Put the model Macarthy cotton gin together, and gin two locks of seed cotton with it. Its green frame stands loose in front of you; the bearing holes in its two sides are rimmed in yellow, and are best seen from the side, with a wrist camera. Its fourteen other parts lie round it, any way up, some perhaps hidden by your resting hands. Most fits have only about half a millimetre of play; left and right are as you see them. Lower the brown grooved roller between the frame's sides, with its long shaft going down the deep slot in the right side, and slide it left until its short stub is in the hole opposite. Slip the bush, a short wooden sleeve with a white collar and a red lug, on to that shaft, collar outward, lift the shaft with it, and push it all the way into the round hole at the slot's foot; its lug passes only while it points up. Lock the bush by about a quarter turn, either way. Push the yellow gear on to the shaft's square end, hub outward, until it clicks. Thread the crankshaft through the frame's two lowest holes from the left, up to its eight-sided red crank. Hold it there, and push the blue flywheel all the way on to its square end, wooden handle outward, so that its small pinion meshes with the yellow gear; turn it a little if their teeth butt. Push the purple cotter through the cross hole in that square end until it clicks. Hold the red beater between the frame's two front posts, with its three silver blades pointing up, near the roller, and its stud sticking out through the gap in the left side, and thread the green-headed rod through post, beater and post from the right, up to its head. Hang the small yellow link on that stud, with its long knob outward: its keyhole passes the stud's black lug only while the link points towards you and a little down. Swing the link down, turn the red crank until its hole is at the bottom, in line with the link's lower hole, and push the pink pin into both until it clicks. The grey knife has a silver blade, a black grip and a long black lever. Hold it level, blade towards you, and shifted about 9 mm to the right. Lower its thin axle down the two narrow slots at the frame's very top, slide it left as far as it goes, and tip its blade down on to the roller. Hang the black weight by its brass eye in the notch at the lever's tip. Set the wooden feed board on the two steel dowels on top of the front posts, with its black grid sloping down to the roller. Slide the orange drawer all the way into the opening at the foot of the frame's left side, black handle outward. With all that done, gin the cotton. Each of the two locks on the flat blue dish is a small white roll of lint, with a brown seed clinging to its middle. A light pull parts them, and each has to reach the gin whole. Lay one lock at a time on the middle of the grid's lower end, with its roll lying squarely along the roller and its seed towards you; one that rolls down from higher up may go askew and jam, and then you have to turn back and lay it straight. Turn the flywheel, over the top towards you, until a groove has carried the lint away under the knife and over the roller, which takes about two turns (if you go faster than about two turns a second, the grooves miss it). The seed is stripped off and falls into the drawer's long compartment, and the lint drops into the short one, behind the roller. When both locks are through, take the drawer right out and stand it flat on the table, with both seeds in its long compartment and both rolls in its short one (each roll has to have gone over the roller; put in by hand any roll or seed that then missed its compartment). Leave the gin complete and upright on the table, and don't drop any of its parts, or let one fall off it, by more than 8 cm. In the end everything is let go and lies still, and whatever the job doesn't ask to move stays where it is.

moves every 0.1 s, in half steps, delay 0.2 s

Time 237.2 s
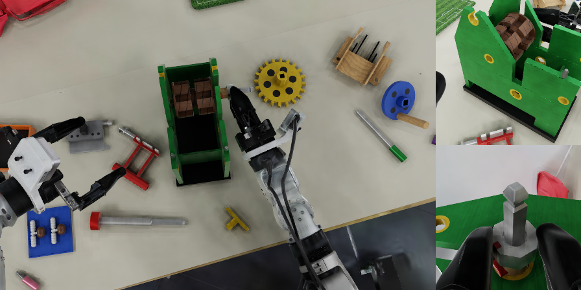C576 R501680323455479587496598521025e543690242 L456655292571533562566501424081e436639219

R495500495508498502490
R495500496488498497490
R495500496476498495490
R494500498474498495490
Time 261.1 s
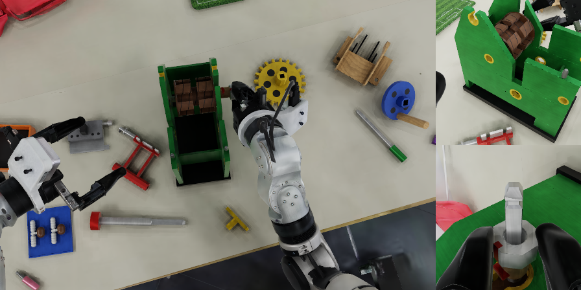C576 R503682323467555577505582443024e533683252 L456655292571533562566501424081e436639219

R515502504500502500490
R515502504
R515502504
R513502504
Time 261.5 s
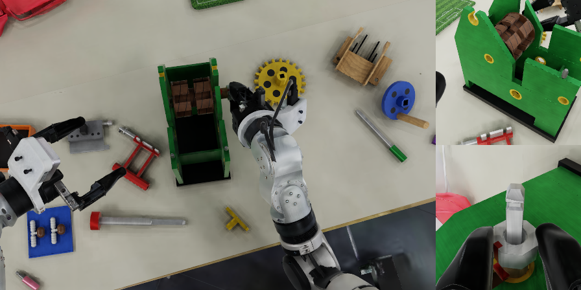C576 R502681323464554576506583444024e534683253 L456655292571533562566501424081e436639219

R513502504
R512504503
R512502503
R508502500
R506502502
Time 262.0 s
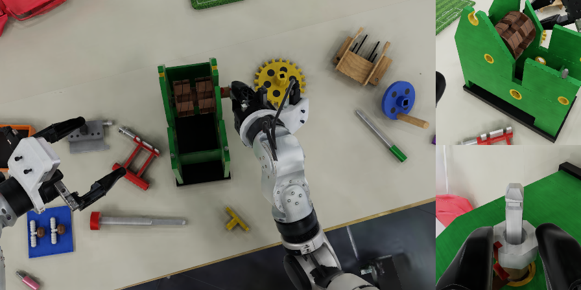C576 R503681323465554576506583444024e534683253 L456655292571533562566501424081e436639219

R506502502
R506502502
R504502501
R504502501
R504502501
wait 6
R502500499488502497490
R501500496478500496490
R497498497482500497490
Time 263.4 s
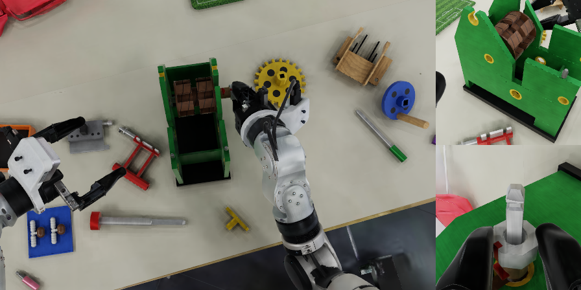C576 R503681323465555576507582444024e534683253 L456655292571533562566501424081e436639219

R492498498492500498490
R488498499
R484498498
R480496496
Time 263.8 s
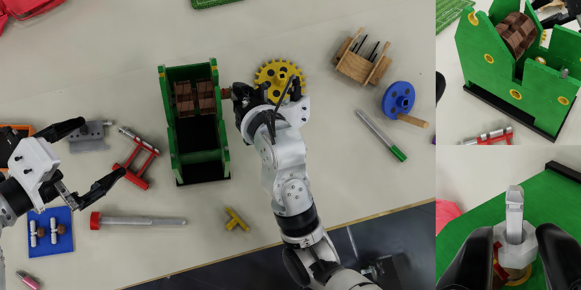C576 R503682322466562571507577436024e533681255 L456655292571533562566501424081e436639219

R476494495
R478492496
R480492496
R481494494502494499490
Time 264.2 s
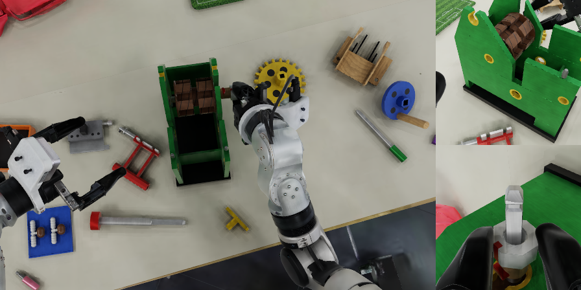C576 R503682323468562571506576436024e532681255 L456655292571533562566501424081e436639219

R481494494
R483492495502494501490
R483494495
R483494495
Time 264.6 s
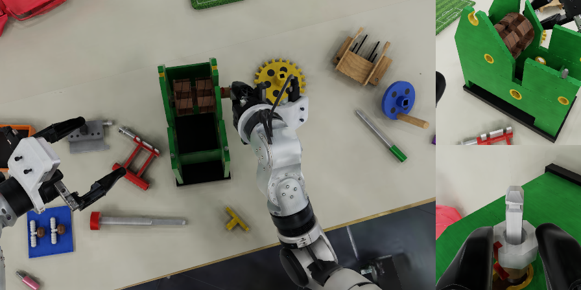C576 R503682323468562572506577436024e532681255 L456655292571533562566501424081e436639219

R485494496
R485494496
R487496496
R487496496
R487496496
R487496496
R487496496
R487496496
R487496496
R487496496
R492496498506496502490
R498496499510496501490
R498496499510496503490
R504498501512496503490
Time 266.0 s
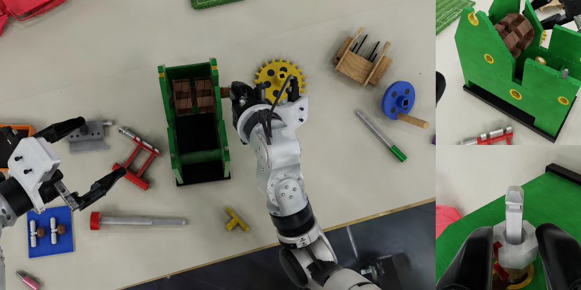C576 R502682323468562572506577437024e532681255 L456655292571533562566501424081e436639219

R510500503512498503490
R510500501510500503490
R508500500
R508498502
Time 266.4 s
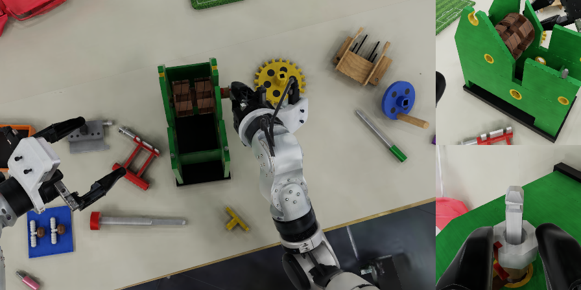C576 R502682323466556575507581442024e533683253 L456655292571533562566501424081e436639219

R506498502
R508500502
R508500502
R506500502
R504500501
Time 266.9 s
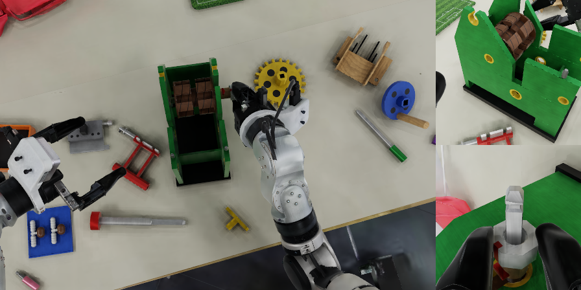C576 R503682323466555576507582443024e534683253 L456655292571533562566501424081e436639219

R504500501
R504500501
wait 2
R502500501510500501490
R499498498520500504490
R493496496516498502490
R483494495508496500490
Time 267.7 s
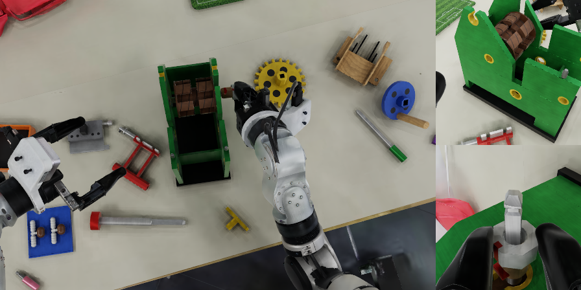C576 R504682323467551579504585447024e534684252 L456655292571533562566501424081e436639219

R481494494
R487496496e498498501 Le501500498
R486498498
R482498497
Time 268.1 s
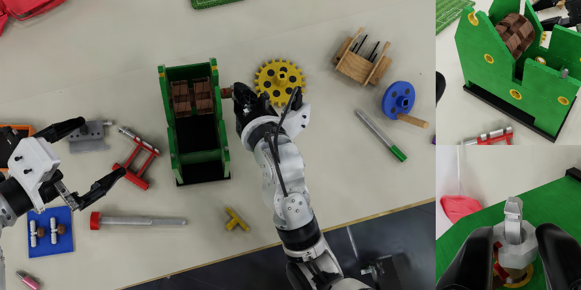C576 R503681323465548581504587450024e535685250 L456655292571533562566501424081e436639219

R482500497
R487500496
R490498497
R490498497
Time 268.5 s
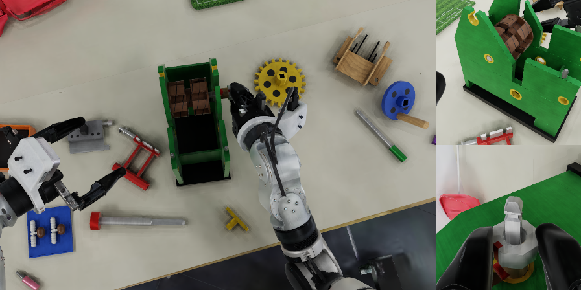C576 R502681323466548581504587450024e535685250 L456655292571533562566501424081e436639219

R490498497
R490498497
R492498498
R492498498
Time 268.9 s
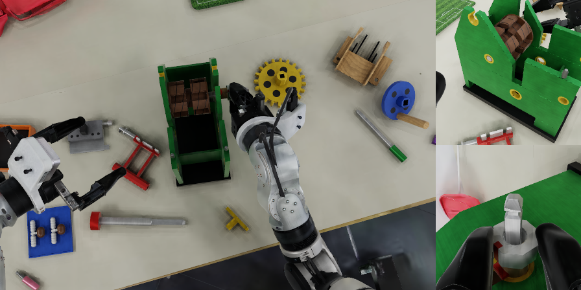C576 R502681323466548581504587450024e534685250 L456655292571533562566501424081e436639219

R492498498
R492498498
R494498498
R494498498
R494498498
R494498498
R494498498
R494500498
R494498498
R494498498
R496500499
R494500498
R493498496492496500490
R491498495482494499490
R491498495494494500490
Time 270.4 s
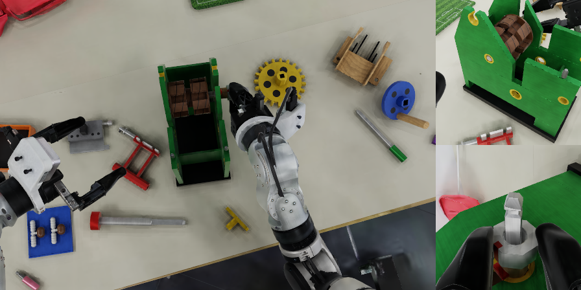C576 R501681323467549580505586449024e534684251 L456655292571533562566501424081e436639219

R495498495512496503490
R501498496515498504490e515512485 Le501500498
R501498496517500505490
R499498496519500506490
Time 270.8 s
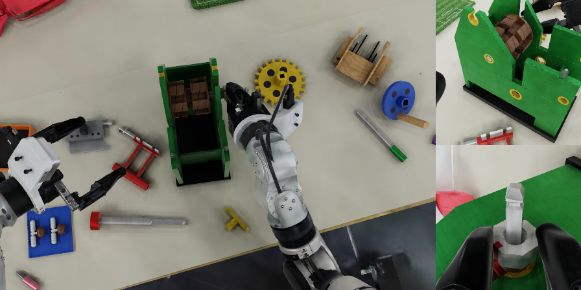C576 R500681322465548580506587451025e534684251 L456655292571533562566501424081e436639219

R501498498505500504490
R501500498485500500490
R501502498474500497490
R502502501474500497490
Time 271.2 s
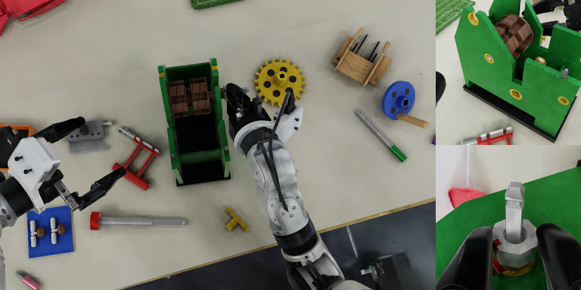C576 R500681322464544583505589455025e535685249 L456655292571533562566501424081e436639219

R504500501494502500490
R506500502513504504490
R508498502515504504490
R510498503506504502490
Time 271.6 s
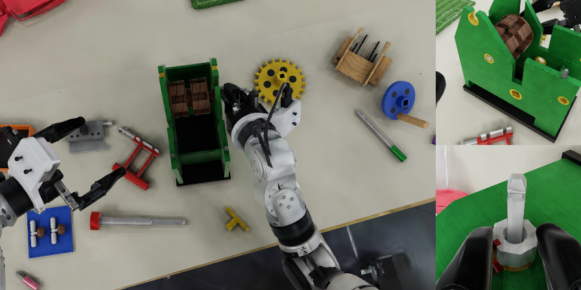C576 R499681322464550579506586449025e534684252 L456655292571533562566501424081e436639219

R510500503
R510500503
R510500501
R510500503
R510500503
R508500502
R508500502
R508500502
R508500502
R508500502
R508500502
R508500502
R508500502
R506500502496502499490
R504502501494502498490
R503502503492502500490
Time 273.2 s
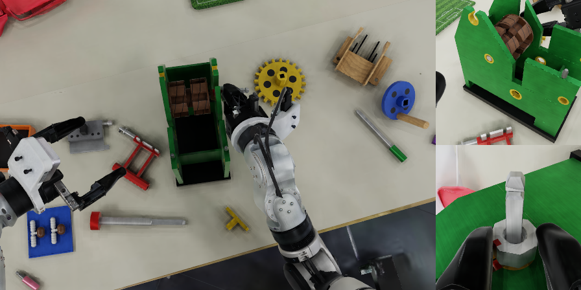C576 R499681322464548580506587450025e534684251 L456655292571533562566501424081e436639219

R501502504492502500490
R499502504490502499490
R497504503490502499490
R497502503494502500490
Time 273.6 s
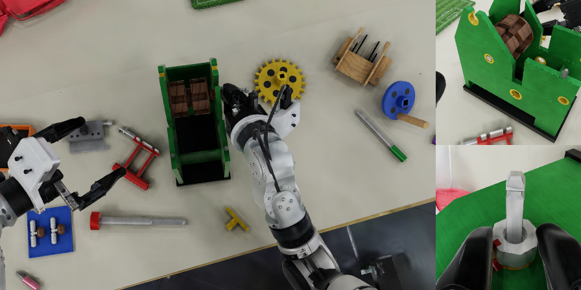C576 R499681322465552577506584446025e533683252 L456655292571533562566501424081e436639219

R497502503
R497502503
R499502504
R499502504
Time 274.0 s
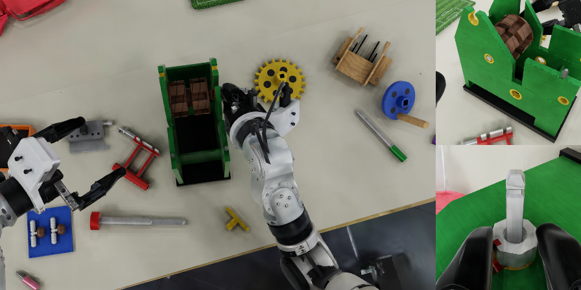C576 R499681322465555576507582444025e533683253 L456655292571533562566501424081e436639219

R499502504
R499502504
hold
hold
R501502504
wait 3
R498502501502498499490
R494500498503498497490
R496500499
R496500499
R496500499
R496502499
R496502499
R496500501
R496500501
R496500499
R496502499
R496502499
R496500501
R496500499
R496502499
R492500498500496500490
R490500497502496501490
R490500497
R490500497
R490500497
R490500497
R490500497
R490500497
R490500497
R490500497
R490500497
R490500497
R490500497
R490500497
R490500497
R490500497
R490500497
R494500498
R498502499500498500490
R498502499500498500514
R499502498500500500512
R499502498500500500510
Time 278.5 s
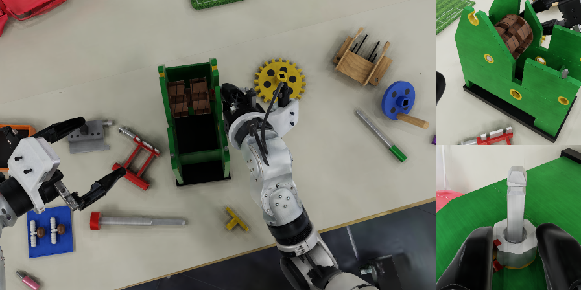C576 R499681322466554577508583445026e532683253 L456655292571533562566501424081e436639219

R499508496
R499508496
R499508496
R522506496499500498500
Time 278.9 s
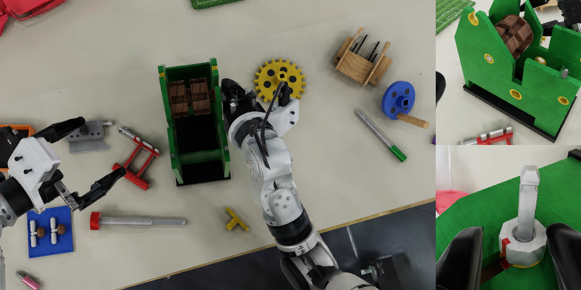C576 R498680322466552578507584447035e533683253 L456655292571533562566501424081e436639219

R544502498502500494500
R552486500515506485500
R553474503524512476500
R544470498532516468505
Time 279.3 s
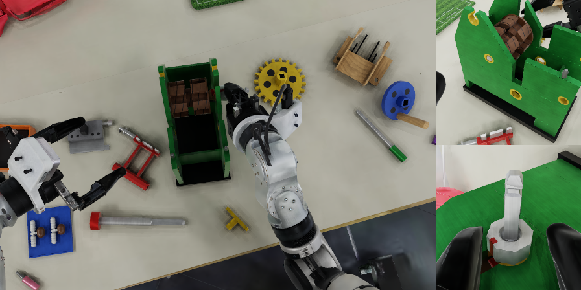C576 R502680321466553578511585448036e535684252 L456655292571533562566501424081e436639219

R542468498535518466505
R539464495536518469500
R541458495538520469500
R542454491539522472500
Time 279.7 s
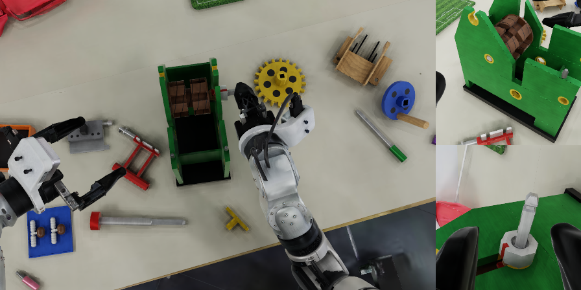C576 R506675319479543588525589462040e538686250 L456655292571533562566501424081e436639219

R541452489541522472500
R543450487541522474500
R544448485542524477500
R546450484541524479500
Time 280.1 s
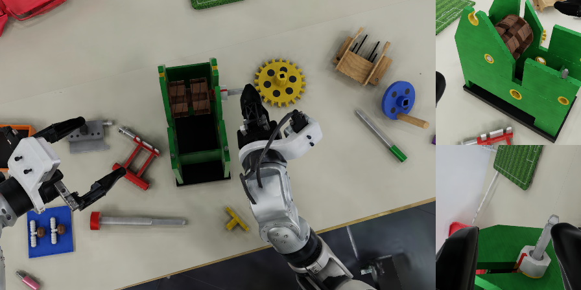C576 R510668316493525597538590480040e540687248 L456655292571533562566501424081e436639219

R547450482543524479500
R547450482544524477500
R547452482544524477500
R548456485542524477500
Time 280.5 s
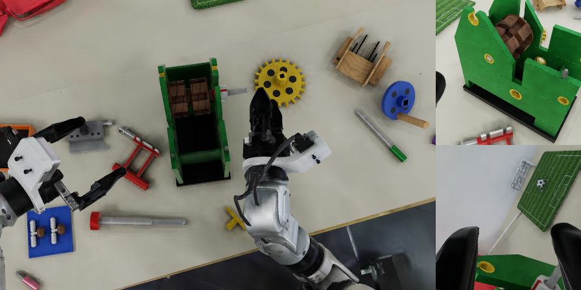C576 R515660313505501600548588496040e542688246 L456655292571533562566501424081e436639219

R548460487540524476500
R545462488541524474500
R543466487539522472500
R541470489538522469500
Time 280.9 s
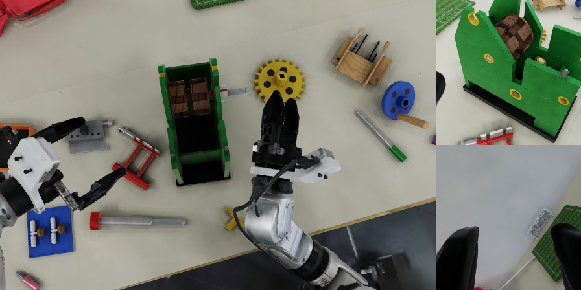C576 R521653310514477596559580510040e546689245 L456655292571533562566501424081e436639219

R539472488537520467500
R534476491535518466500
R531478492535518464500e529500494
R525482493534516462500e526498495
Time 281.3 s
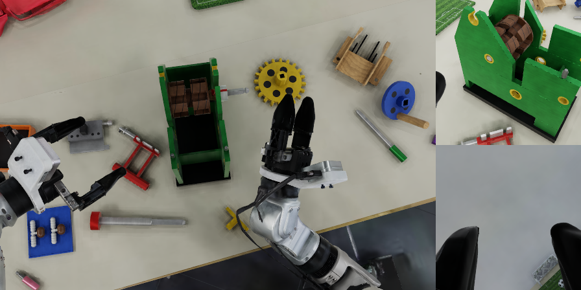C576 R524650309516458590572566518040e550689245 L456655292571533562566501424081e436639219

R524484495530516461500
R518488495529514458500
R516492496527512458500
R513494498519510470500
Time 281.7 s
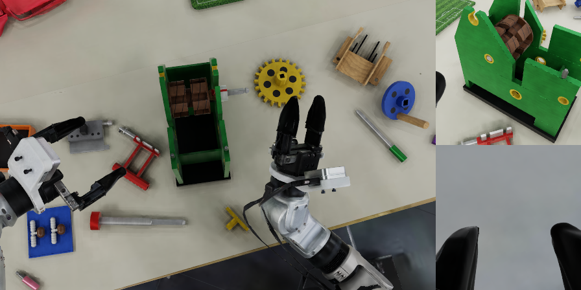C576 R526647308508439579587542524040e555689245 L456655292571533562566501424081e436639219

R515496498511508484500
R515496500505506495500
R516496501505504497500
R516496501505504497500
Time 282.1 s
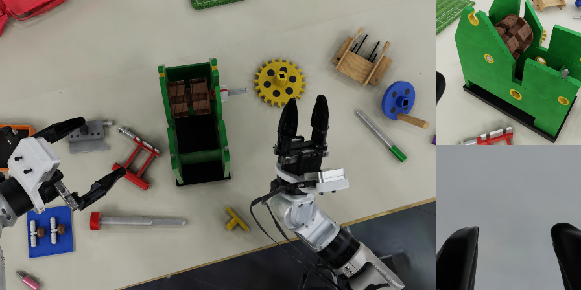C576 R526647307502434575592531525040e558688245 L456655292571533562566501424081e436639219

R516496501505506497500
R512498501
R506498500
hold
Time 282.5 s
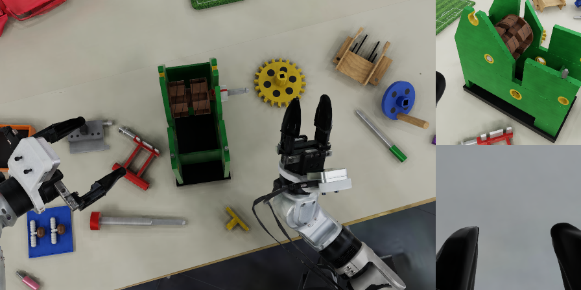C576 R528646307503432573593529524040e559688245 L456655292571533562566501424081e436639219

hold
hold
R498502499504502485500
R494504500511502470500
R489508501516502459500
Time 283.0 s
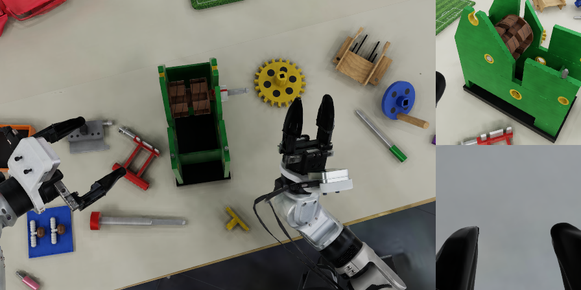C576 R528646307502431573594527523040e560687245 L456655292571533562566501424081e436639219

R487510502515502456500
R485514502513502456500
R482518503513502456500
R482522505511500455500
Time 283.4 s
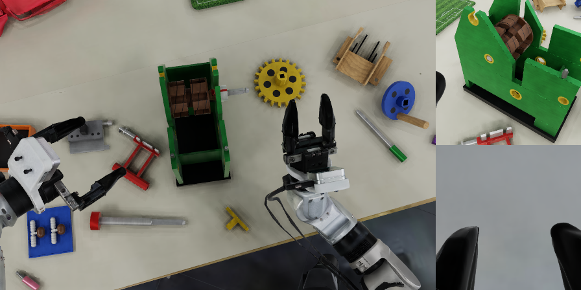C576 R526648307486427567597503523040e564686246 L456655292571533562566501424081e436639219

R481524507511500455500
R481526507509500455500
R479528509506500456500
R477530508507498454500
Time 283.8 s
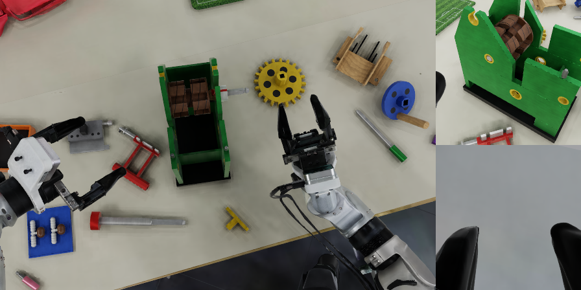C576 R522652308463430562593471523040e570682248 L456655292571533562566501424081e436639219

R474534509507498454500
R474536511507498454500e509490507
R474536511506500456500e506492508
R478536512506500456500
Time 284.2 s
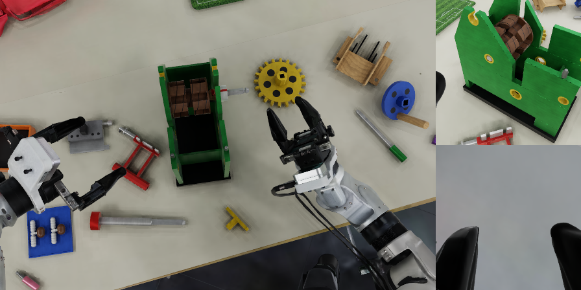C576 R517658308443441557580445523040e573680249 L456655292571533562566501424081e436639219

R476534512509500455500
R476538512509500455500
R477538514509502455500
R481538515509502455500
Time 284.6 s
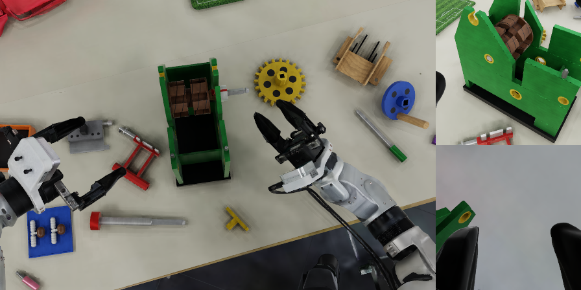C576 R513664309429454554564426521040e574678251 L456655292571533562566501424081e436639219

R481538515511502455500
R484534518513502456500
R488534521515504456500
R493532525515508456500
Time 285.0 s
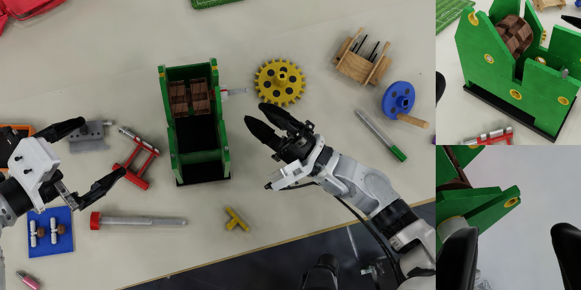C576 R508672311417475551537409516040e575675253 L456655292571533562566501424081e436639219

R497530526517508457500
R489524532517508457500
R481520536517506461500
R487512532511506476500
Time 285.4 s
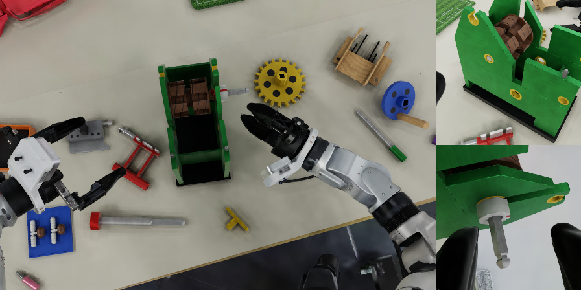C576 R506679314414494551511401507040e574673256 L456655292571533562566501424081e436639219

R487506525505506489500
R485498523
R483492524
R487492523
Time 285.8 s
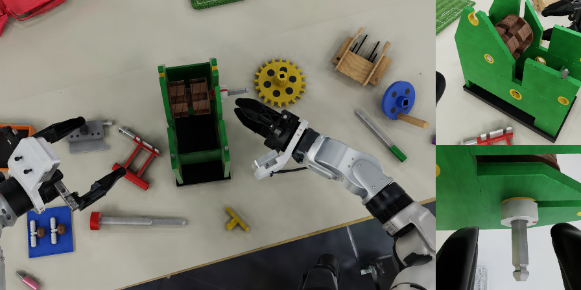C576 R503681317414501551500400502040e572672259 L456655292571533562566501424081e436639219

R488492519
R493492517
R493490517
R491490516
